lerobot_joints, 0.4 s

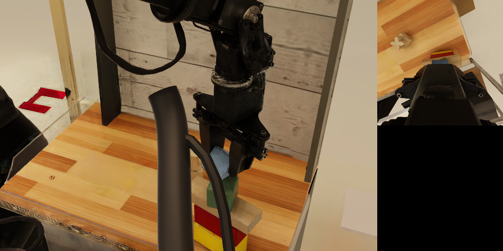R joints -29 -3 31 1 63 -2, 224 -122 134, 0 0 -100, -46 -89 0, 29. Camera -144 -227 453, 75 30 -59, 37 -93 0
{"j1.pos": -28.8, "j2.pos": -3.2, "j3.pos": 30.8, "j4.pos": 0.9, "j5.pos": 63.2, "j6.pos": -2.5, "grip.pos": 56}

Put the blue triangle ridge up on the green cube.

{"j1.pos": -29.9, "j2.pos": -2.2, "j3.pos": 33.4, "j4.pos": 0.9, "j5.pos": 60.6, "j6.pos": -3.2, "grip.pos": 34}
